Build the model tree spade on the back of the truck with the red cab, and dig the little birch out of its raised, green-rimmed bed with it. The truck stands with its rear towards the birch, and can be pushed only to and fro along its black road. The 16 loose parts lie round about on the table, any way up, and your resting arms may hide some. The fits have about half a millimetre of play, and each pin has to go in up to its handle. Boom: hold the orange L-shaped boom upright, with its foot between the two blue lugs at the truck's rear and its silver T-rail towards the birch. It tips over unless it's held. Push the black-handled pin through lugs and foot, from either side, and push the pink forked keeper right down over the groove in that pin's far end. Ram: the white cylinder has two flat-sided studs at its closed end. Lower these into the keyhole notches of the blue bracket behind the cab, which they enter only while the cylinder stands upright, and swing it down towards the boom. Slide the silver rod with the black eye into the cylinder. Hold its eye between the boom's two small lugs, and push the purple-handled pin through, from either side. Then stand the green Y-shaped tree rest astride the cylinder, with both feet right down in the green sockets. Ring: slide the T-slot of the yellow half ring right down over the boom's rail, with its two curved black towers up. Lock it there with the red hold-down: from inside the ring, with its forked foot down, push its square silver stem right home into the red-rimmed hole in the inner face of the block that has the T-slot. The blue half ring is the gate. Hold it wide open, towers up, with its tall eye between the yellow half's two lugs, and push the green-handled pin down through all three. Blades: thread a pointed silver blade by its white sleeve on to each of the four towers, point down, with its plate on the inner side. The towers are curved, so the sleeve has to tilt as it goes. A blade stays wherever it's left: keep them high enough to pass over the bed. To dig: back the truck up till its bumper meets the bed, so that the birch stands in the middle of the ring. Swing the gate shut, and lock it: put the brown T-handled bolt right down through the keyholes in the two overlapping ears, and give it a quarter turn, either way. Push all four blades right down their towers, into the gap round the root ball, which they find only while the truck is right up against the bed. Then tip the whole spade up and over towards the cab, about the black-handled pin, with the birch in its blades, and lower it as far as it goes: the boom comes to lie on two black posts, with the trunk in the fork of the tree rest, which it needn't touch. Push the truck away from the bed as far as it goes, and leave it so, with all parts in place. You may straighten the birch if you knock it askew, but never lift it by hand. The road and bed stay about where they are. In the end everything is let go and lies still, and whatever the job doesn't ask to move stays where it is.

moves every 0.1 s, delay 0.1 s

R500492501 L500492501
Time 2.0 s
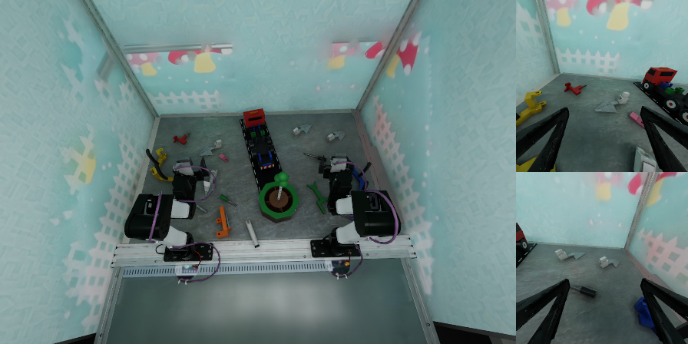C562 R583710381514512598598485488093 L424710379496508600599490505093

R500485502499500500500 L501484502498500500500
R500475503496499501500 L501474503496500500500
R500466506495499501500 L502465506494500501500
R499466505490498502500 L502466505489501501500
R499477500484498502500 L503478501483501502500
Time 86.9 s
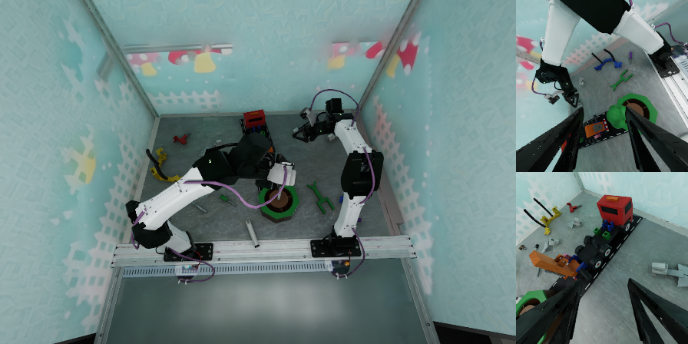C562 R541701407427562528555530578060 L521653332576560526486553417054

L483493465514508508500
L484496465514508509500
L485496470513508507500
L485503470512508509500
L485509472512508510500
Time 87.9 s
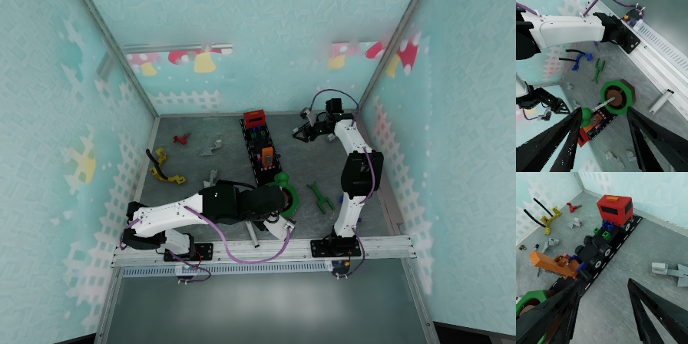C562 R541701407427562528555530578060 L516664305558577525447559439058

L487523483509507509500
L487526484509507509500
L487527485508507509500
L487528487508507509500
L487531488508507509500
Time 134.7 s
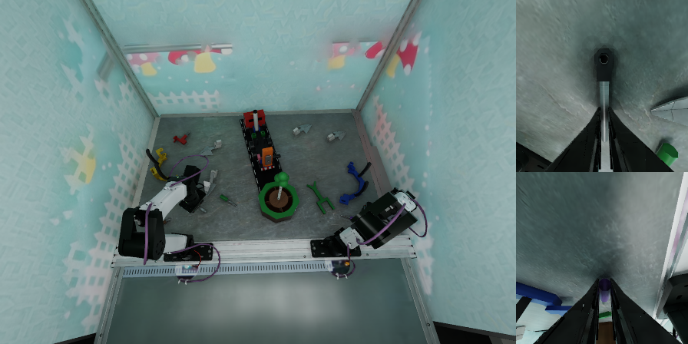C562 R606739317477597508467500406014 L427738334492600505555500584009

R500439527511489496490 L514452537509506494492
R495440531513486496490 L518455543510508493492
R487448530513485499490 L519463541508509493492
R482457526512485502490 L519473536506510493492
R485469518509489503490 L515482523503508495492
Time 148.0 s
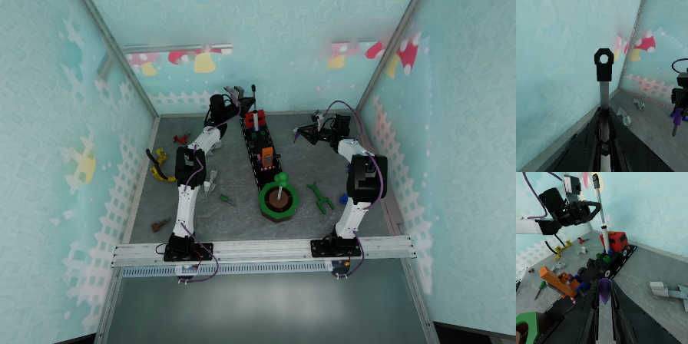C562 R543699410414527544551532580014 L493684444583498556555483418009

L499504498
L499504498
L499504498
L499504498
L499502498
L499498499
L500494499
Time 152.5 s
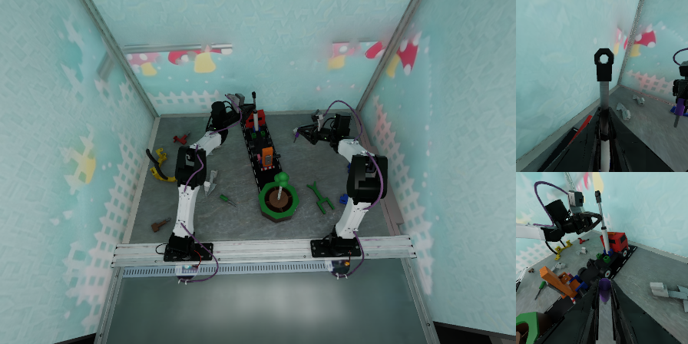C562 R543698410414527544551532580014 L493691442583498556555483418009

L500508502
L500508502
L500508502
L500507502
L500508502
L500508502
L500508502
L500507502
L500508502
L500507502
L500507502
L500508502
L500507502
L500508502
L500507502
L500507502
L500507502
L500507502
L500507502
L500507502
L500507502
R500501501496502501490 L501506496503501501491
R499502502491504502490 L503505491508503502491
R499503502485507503490 L504505485513504503491
R498505503479509504490 L505503481517505504491
R499507504475512504490 L507498478520506505491
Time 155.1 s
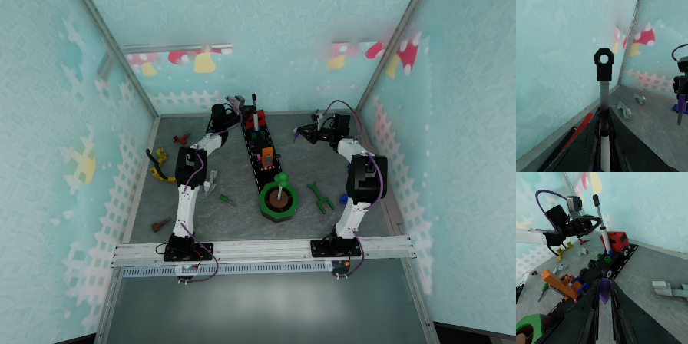C562 R542698410414528543551538577014 L493694441583497556555487417009

R500508504472514505490 L507491475523508505491
R501510503471515505490 L507489474524508505491
R502511502470516505490 L507491472523509506491
R502510501471517504490 L507492472523508506491
R503509501471517504490 L507494472523508507491
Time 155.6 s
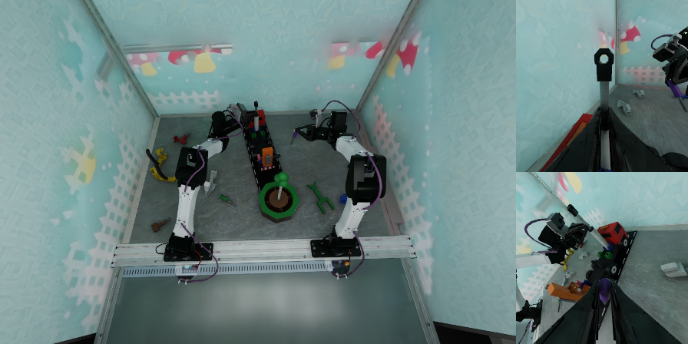C562 R541700411417535544556558559014 L495696435586490550550505414009

R503509500471518504490 L507495472523508507491
R503508499472518504490 L507496473522508508491
R503508498472519504490 L507497473522508508491
R503508497473519503490 L507499473521508508491
R503507497473519503490 L506500474521508508491
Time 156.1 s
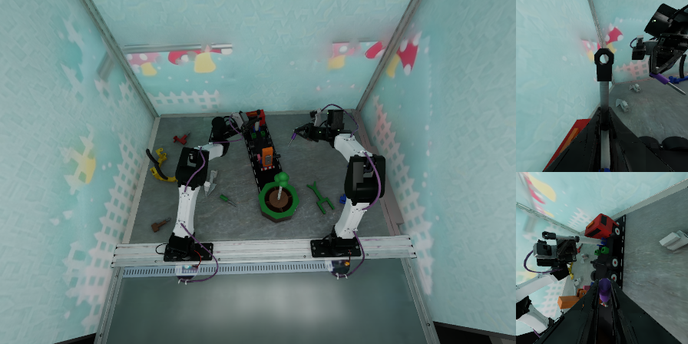C562 R540702410423545545560575527014 L497697428590486540543529414009

R504506496474520503490 L506501474521508509491
R504506495474520503490 L506502475521508509491
R505507494474521502490 L506503475521507509491
R505507493474521502490 L506504476521507509491
R505507493474521501490 L505505476521507509491
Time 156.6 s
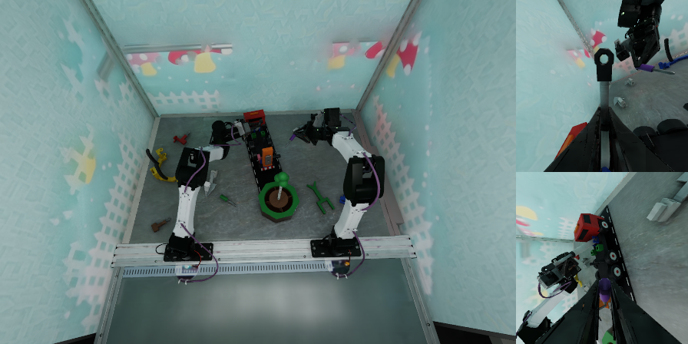C562 R539704409430556545558581489014 L499700420595487530532553422009

R505508491475522501490 L505506477520507510491
R504508490475522501490 L505507477520507510491
R504509488475523501490 L505508477520507510491
R504509488475524500490 L505509478519507510491
R504508488476524499490 L505510479519506509491
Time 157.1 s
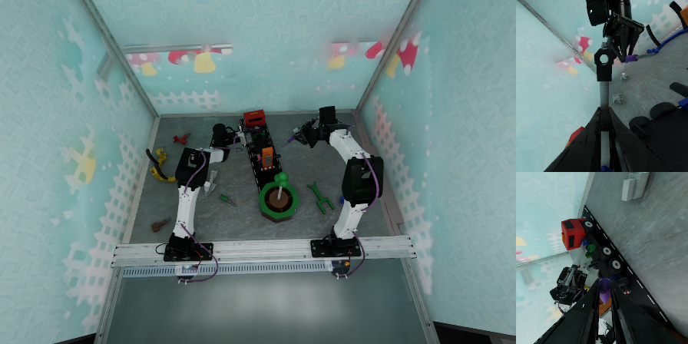C562 R538706406438566542549575455014 L500705415597492523522573435010

R504508487477525499490 L505511479519505508491
R503509486478525499490 L504512480519504507491
R502510485479525498490 L504512481518504506491
R500511485481523498490 L503510482516504505491
R498512486484521497490 L503508484514504504491
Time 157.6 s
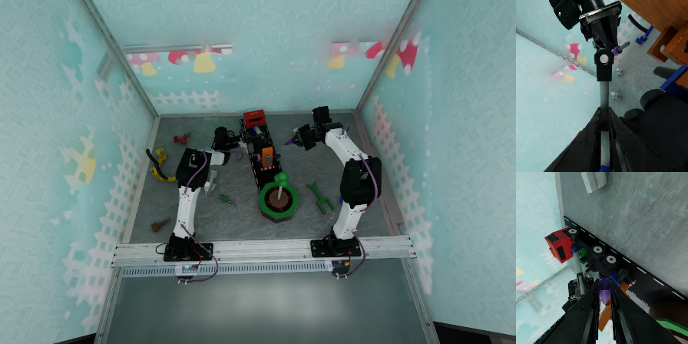C562 R536708401447576538535560428014 L501710411598496521514587452010

R500509490488516497490 L502505486510504503491
R501509491491513497490 L502502488507504502491
R502510492493510497490 L502500489505504502491
R501510493495509497490 L502500489504504501491
R500511492495507497490 L502500489504504501491
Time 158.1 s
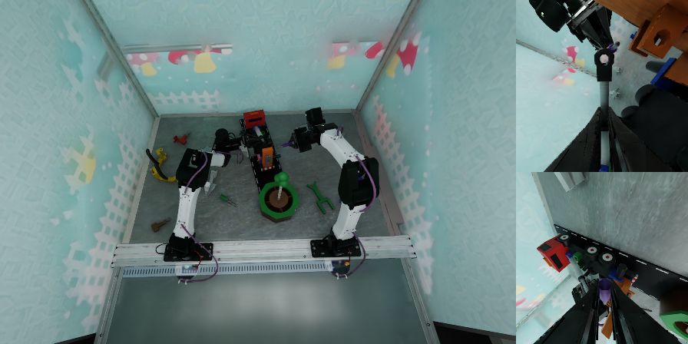C562 R533710399452580536525552418014 L502712410598497520511590459010

R501512492496506497490 L502499489504504501491
R501514492496505497490 L502499489504504501491
R501515493497505497490 L502500489504504501491
R502512495498504497490 L502499489504504501491
R503510497499504497490 L502499489504504501491
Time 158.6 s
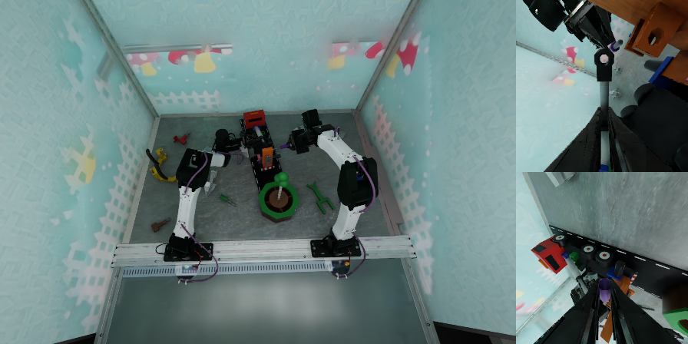C562 R530712397453581535522549416014 L502713409598497521511591461010

R505508498499504497490 L502499489503504501491
R507508498499503497490 L502498490503504501491
R506508497499503497490 L502498490502504501491
R506508497499503497490 L502498490502504500491
R506508497499503497490 L502497490502504500492
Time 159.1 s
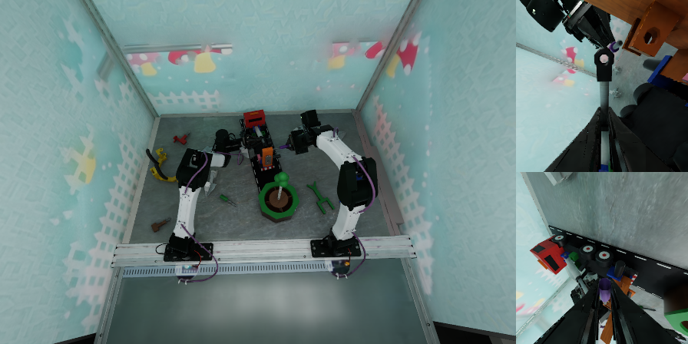C562 R530712397453581535521549415014 L502713409598498521510592462009

R506508497499503497490 L502498490502504500492
R506508497499502497490 L501498490502504501492
R506508497499502497490 L502497490502504500492
R505507497499502497490 L502498490502504500492
R504506498499502498490 L502497490502504500492
R504506498 L502497490502504500492
R504506498 L502497490502504500492
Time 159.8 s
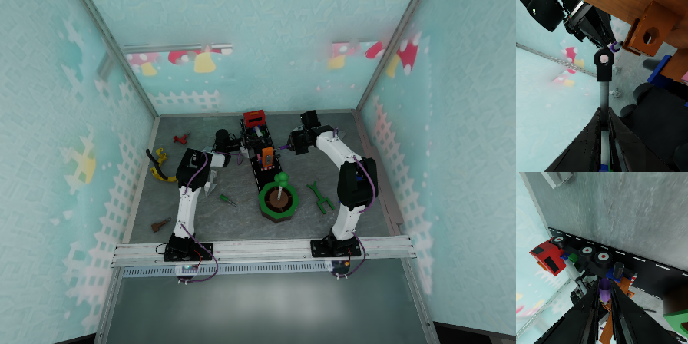C562 R531712397455582536521549415014 L502713409598498521510592462009

R504506498 L502497490502504500492
R504506498 L502497490502504500492
R503505498 L502497490502504500492
R503502499 L502497490502505500492
L502497490502505500491
L502497490502505501491
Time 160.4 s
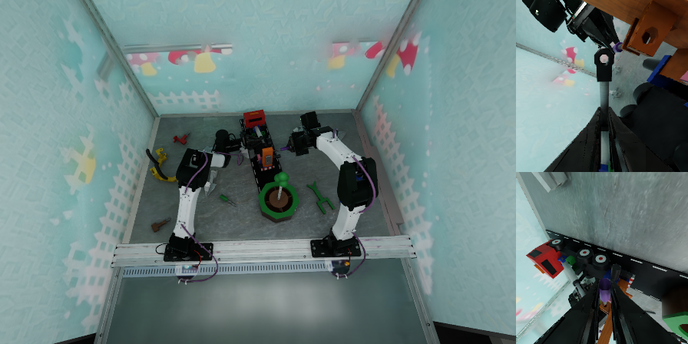C562 R531714396456583535521547414014 L502713409598498521510592462009

L502497491502505501491
L502497491502505500492
L502497491501505500492
L501497490501506500492
L501497490502508499492
L502498488502508499492
L501500488501507499492
L501504491499503500492
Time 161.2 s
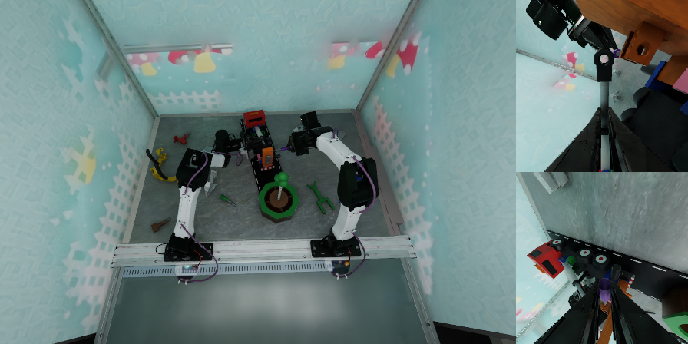C562 R531714396456583535521548414014 L502712407598496517510593464009

L501505490499502501492
L501506491499501501491
L501504494499499502491
L501502496
L501501496
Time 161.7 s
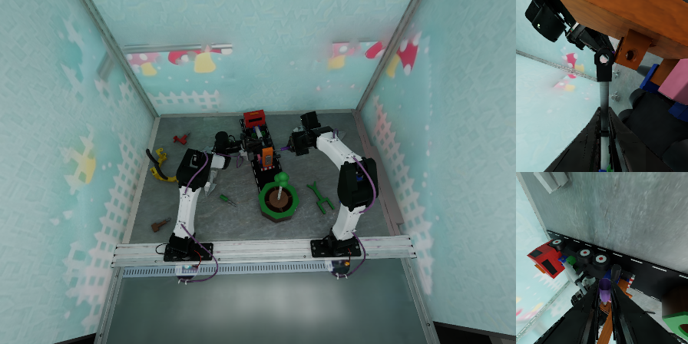C562 R531714396456583535521548414014 L502713406598496517510593465009

L502501497
L501501498
hold
L500501499497500501491
L500501499497500501492
R497500500 L501503498499500502492
R496501500 L501506497502500502492
R494501500 L501508496504500503491
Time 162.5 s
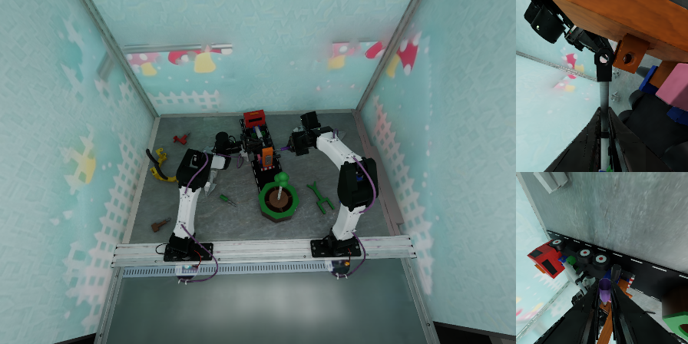C562 R531714396456583535520548414014 L503713405598496517509594466009

R492501500 L501510495505500503491
R491501499 L501510496504500503491
R491502499 L500509497503500502491
R494502500 L500507498
R496502501 L500506499
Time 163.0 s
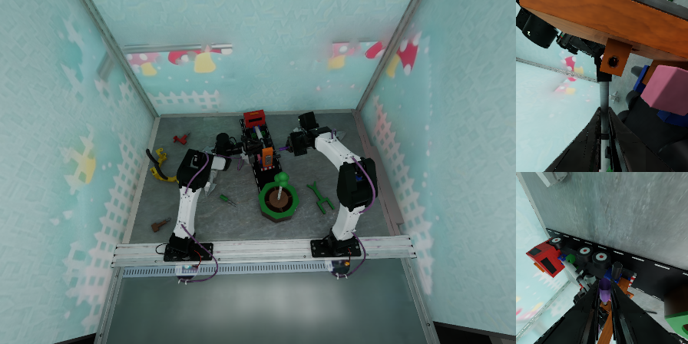C562 R529714396456582536520548415014 L503715404599497516507596472009

R498502501 L500507499
R498502501 L500507499
R498502500 L500507499
R498502501 L500507499
R498502500 L500507499
R498502500 L500507499
R498502500 L500506500
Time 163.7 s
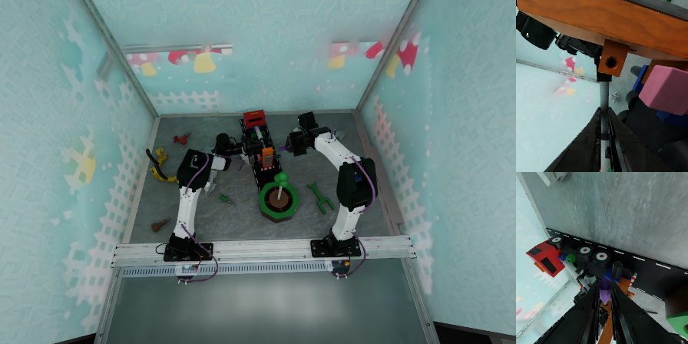C562 R529714396456582536520548414014 L503715404599497516507596473009

R498502500 L500505500
R498502500 L499505501
R498502501 L499505501
R498502501 L500504501
R499502501 L500504501
R499502501 L499505501
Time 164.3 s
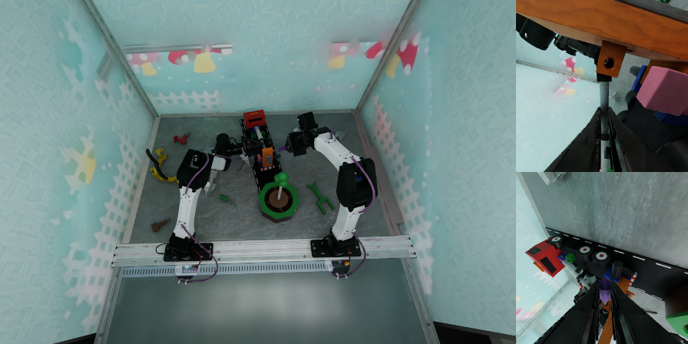C562 R529714396456582536520548415014 L503715404599497516507596474009

R500502501 L499505501
R500502501 L500504501
R500502501 L500505501
R500502501 L499505501
R500502501 L499504501
R500502501 L500504501
R500502501 L499504501
R500502501 L500505501
R500502501 L499504501
R500502501 L499505501
R498502500 L500505501
R496502499 L499506502
R494503498 L500506502
R493503497 L500506502
R495503498 L500506502
R498504498 L499506502
R499504498 L499506502
R498503498 L500506502
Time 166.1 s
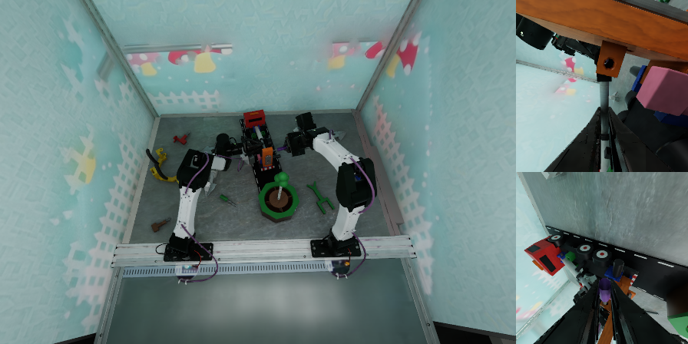C562 R527714396456582536521548415014 L503715404599497516507596474009

R498503498 L499506502
R498503498 L500506502
R498503498 L500506502
R498503498 L500506502
R499503498 L499506502
R499503499 L500506502
R499503499 L500505502
R499502499 L500505502
R500502499 L500505502
R500502500 L500505502
L500505502
L500504502
L500502502
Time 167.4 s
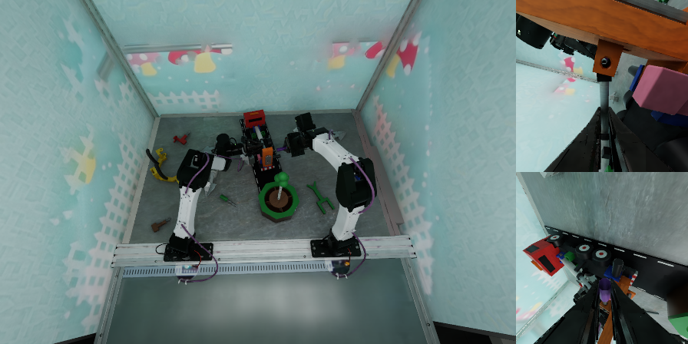C562 R527714395457583536520548415014 L503716403599498516507596473009

L499502502
L500502502
L500502502
L499502502
L499502502
L499502502
L499502502
L499502502
R498500498 L498502502499498501491
R496500498 L497501502498497501491
R497500498 L497501502498497501491
R497500498 L498501502498497501491
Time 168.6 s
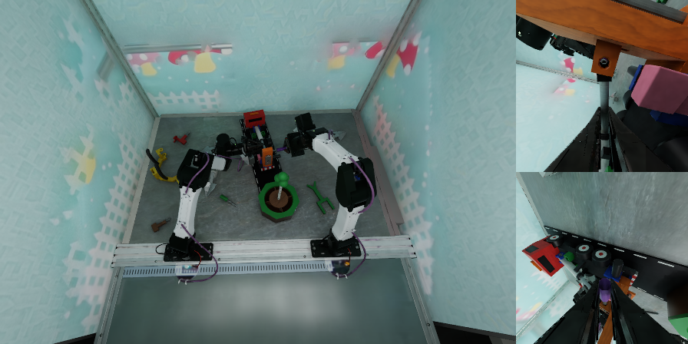C562 R527714395456583536520548415014 L503716403599498515506596474009

R497499498 L498501502498497501491
R498500498 L497501502498497501491
R497499498 L497501502498497501491
R498500498 L498501502498497501491
R498500498 L497501502498497501491
R498500498 L497501502498497501491
R498500498 L497500502498497501491
R497500498 L497500502498497501491
R498500498 L498500502498497501491
R498500498 L498500502498497501491
R498499498 L497500502498497501491
R498499498 L497500502498497500491
R498499498 L497500502497497500491
R499499498 L497500502497497500491
R499499498 L497500502497497500491
R499499498 L497500502497497500491
L497500502497497500491
L498500502498497500491
L498500502498497500491
L498500501498497500491
L498500501498497500492
L499500501498498500492
